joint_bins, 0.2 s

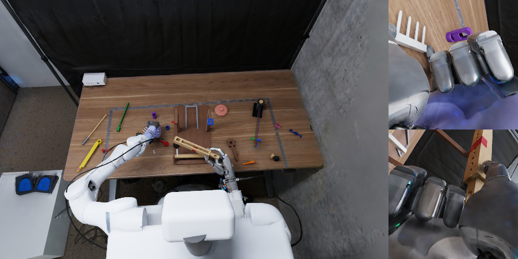R joints -98 -8 -6 -106 -16 41 -13, 360 -75 193, 47 88 0, -88 47 1, 27, tips -60 -148 236, -58 -183 236, -27 -148 136, -6 -149 133, 15 -156 127. L joints 27 60 56 -103 100 -14 -17, 603 260 18, 58 56 -59, 68 -73 -2, 50, tips -58 144 230, -59 205 231, -23 156 128, -4 159 124, 14 165 116. Camera -113 17 1304, 48 -2 -87, -4 -100 0

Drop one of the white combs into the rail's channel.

128 128 128 128 128 128 128 0 128 128 128 128 128 128 128 128 128 128 128 128 128 128 128 126 130 126 123 125 125 124 10 128 128 128 128 128 128 128 128 128 128 128 128 128 128 128
